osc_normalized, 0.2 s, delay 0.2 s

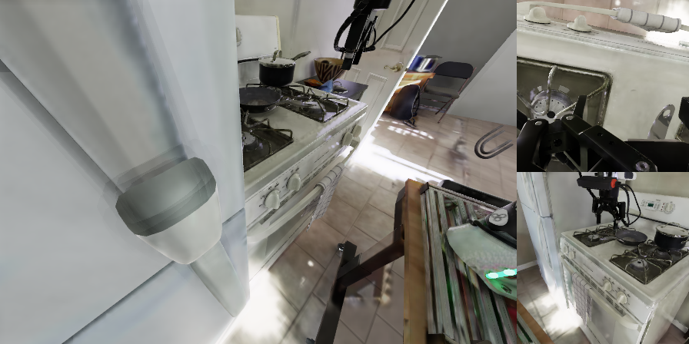R 465 -144 177, -1 0 -100, 2 100 0, 88. Camera 373 435 276, 40 -60 -70, -82 -57 2

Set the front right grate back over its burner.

[0.001, 0.002, 0.000, 0.000, 0.000, 0.000, -0.99]
